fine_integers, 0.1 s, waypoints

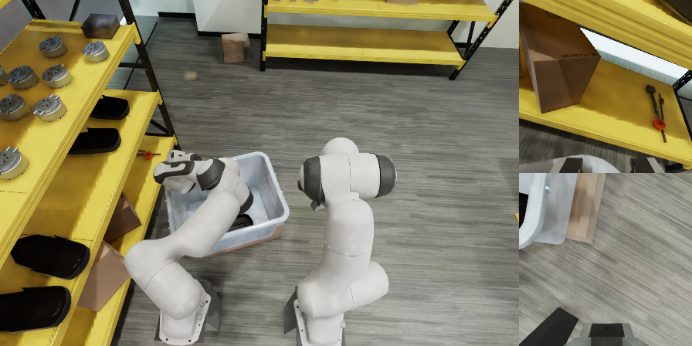R 422 -321 434, 0 0 -100, 51 -86 0, 0. L 582 478 365, 17 70 -69, 94 10 33, 31. Camera -164 -13 1559, 55 1 -84, 5 -100 2
42246,-32061,43437,-30285,-8292,42,0,58178,47825,36478,-16150,-20633,-10210,3056

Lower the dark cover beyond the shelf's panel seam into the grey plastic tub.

42242,-32053,43456,-30285,-8285,30,39,61569,55351,39850,-16217,-20324,-10618,2962
